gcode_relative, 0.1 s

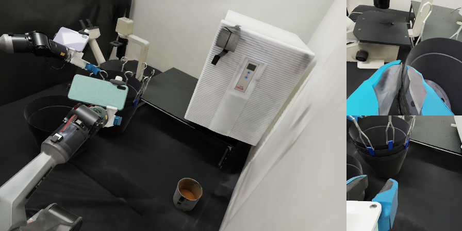R 296 -180 262, 82 27 -51, 36 -93 9, 42. L 547 78 254, 87 -18 -46, -9 -98 20, 1. Camera -262 -538 775, 81 21 -55, 42 -86 28

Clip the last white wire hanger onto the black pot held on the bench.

T1 G91 G1 X0.0 Y0.0 Z0.0 A0.0 B0.0 C0.0 S42.0
T2 G91 G1 X-0.2 Y-0.2 Z0.5 A0.0 B0.0 C0.0 S0.0
